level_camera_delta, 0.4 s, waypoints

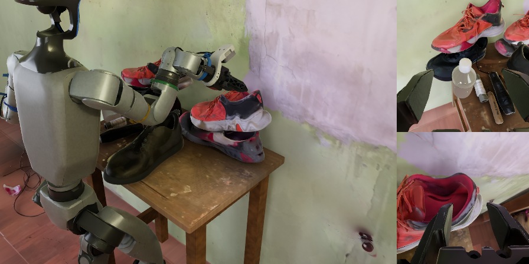R 110 540 1055, 79 55 27, 51 -34 -79, 43. L -379 573 1273, 87 29 40, 44 -7 -90, 82. Camera 785, 0 54 84, 100 0 0

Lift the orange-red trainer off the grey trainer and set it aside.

R509512497488510504499
